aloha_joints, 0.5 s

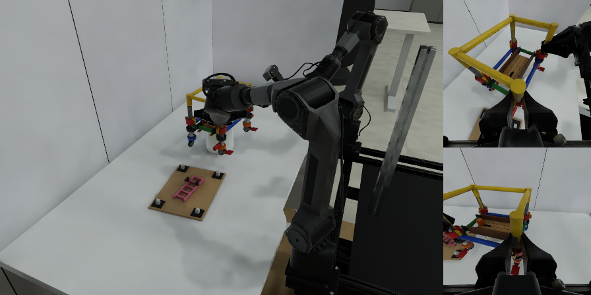R joints 58 79 -30 76 -48 -48, 304 -134 165, 93 11 -35, 11 -99 0, 14. L joints -25 92 -64 -54 40 79, 329 35 167, 28 -71 -65, -93 -37 1, 14. Camera -31 842 643, 34 -77 -55, -91 -41 0
[-0.432, 1.599, -1.121, -0.944, 0.696, 1.380, 0.14, 1.004, 1.386, -0.529, 1.325, -0.831, -0.846, 0.14]

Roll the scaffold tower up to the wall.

[-0.454, 1.641, -1.181, -0.909, 0.652, 1.307, 0.00, 0.819, 1.392, -0.536, 1.097, -0.677, -0.758, 0.00]
